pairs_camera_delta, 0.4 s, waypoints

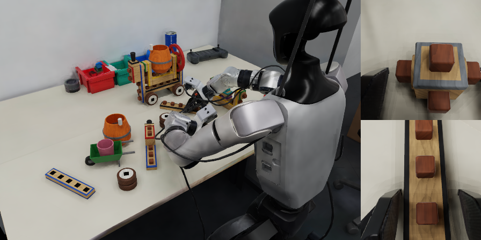R 24 -48 1153, -68 46 57, 31 -53 79, 46. L 124 56 1001, 82 28 50, 29 54 -79, 71. Camera 625, 0 -82 -57

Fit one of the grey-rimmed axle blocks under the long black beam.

R: position x=+0 y=+1 z=+0 rotation rx=+0.0 ry=-0.2 rz=-0.4 grip=-1 | L: position x=+4 y=+1 z=+0 rotation rx=-0.2 ry=+0.3 rz=-0.3 grip=+1
